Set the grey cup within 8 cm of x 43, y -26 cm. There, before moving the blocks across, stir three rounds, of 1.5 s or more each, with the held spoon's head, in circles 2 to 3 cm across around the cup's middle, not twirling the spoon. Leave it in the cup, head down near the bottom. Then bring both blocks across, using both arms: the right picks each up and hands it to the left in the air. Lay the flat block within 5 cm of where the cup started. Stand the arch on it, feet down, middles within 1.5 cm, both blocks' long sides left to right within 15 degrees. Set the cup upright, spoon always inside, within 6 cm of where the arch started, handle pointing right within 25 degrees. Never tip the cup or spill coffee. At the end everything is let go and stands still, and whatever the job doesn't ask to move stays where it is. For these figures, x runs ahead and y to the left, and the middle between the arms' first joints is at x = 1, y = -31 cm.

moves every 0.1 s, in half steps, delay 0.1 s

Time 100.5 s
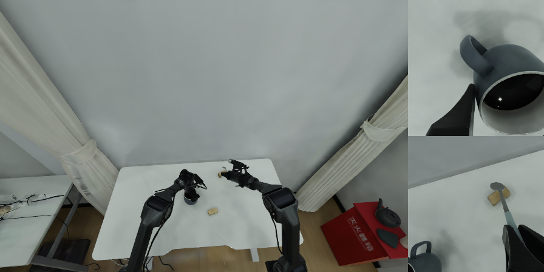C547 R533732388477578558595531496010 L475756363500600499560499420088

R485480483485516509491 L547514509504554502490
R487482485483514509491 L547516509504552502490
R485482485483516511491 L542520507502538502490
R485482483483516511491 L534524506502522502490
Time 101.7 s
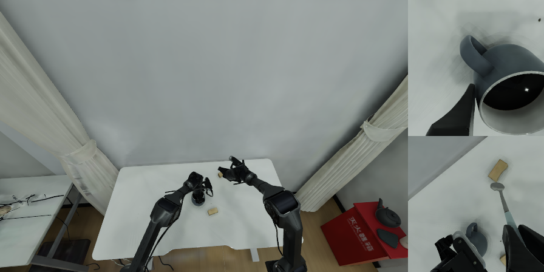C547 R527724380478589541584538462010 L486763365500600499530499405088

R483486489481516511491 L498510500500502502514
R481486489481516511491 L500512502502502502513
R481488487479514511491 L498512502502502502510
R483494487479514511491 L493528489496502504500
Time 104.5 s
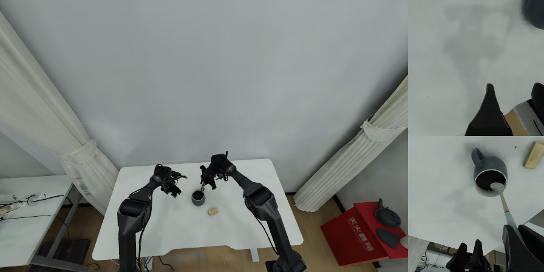C547 R493720363463593492549512414010 L448737356504600493590493458049

R478518494 L481528479492486499500
R478520494 L483530479490488499500
R478520494 L483530481490488499500
R480520497 L483530481492490501500
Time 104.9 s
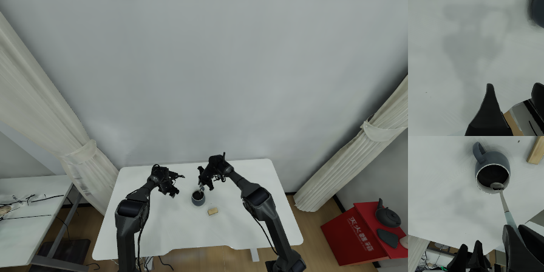C547 R490721362463592492549512413010 L445737356505600493593493463049

R486516497 L487530479492492501500
R492514499 L491530479492494501500
R496514500 L493530483492496499500
R498514500 L495530484492496499500
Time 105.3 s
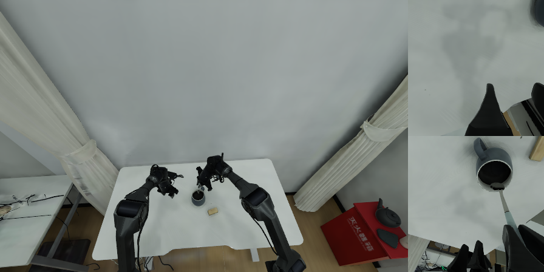C547 R488721362462592492548512413010 L444737355505600493594493465049

R498516498 L495530484492498501500
R498516498 L495528484492498501500
R498512498 L497526486494498500500
R498508500 L497522490494498500500
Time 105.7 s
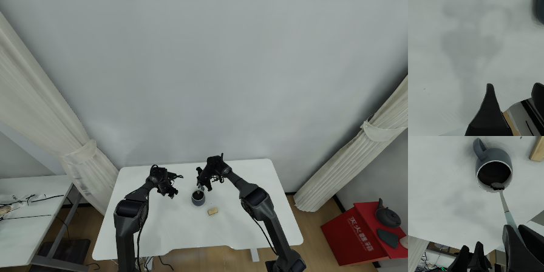C547 R488722362463592491548511413010 L444738354505600492594492466049

L498516494
L500508496
hold
hold
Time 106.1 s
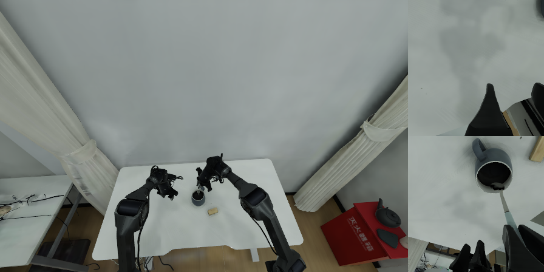C547 R488723362463593491549511413010 L443740353505599489594492467049

hold
R498518500
R498536498
R500558494
R505574488
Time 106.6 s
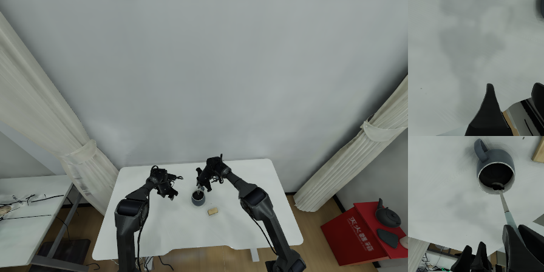C547 R488726362463593492548512413010 L443740353505599489594491467049

R505578488
R505578488
R507570492
R506566494
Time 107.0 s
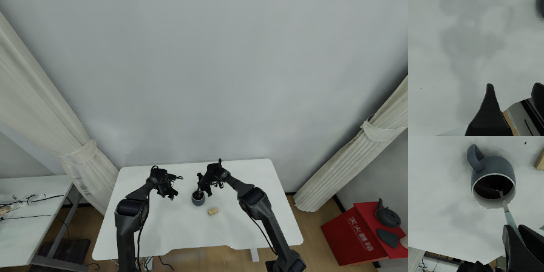C547 R489738361463593492548512413010 L443740353505599489594491467049

R510542505
R515522513
R513508519
R510500527
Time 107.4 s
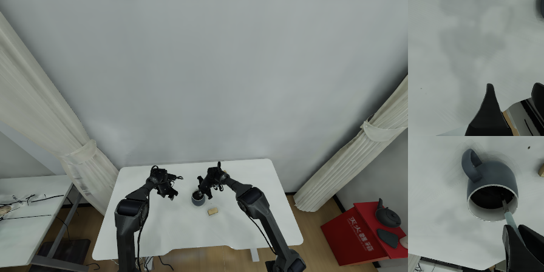C547 R489744361463593492549512413010 L443740353505599489594491467049

R502498526
R497498520
R489500511
R488502505
